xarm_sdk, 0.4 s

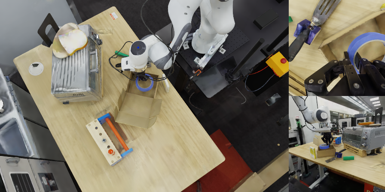R 494 -7 95, 1 0 -100, -22 98 0, 15. Camera 776 453 1414, -18 -25 -95, -82 57 0
arm.set_servo_cartesian([494.4, -7.4, 95.4, -179.8, 0.4, -167.4])
arm.set_gripper_position(147)

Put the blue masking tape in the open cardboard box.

arm.set_servo_cartesian([489.7, 0.4, 30.4, -180.1, 0.1, -167.1])
arm.set_gripper_position(1)
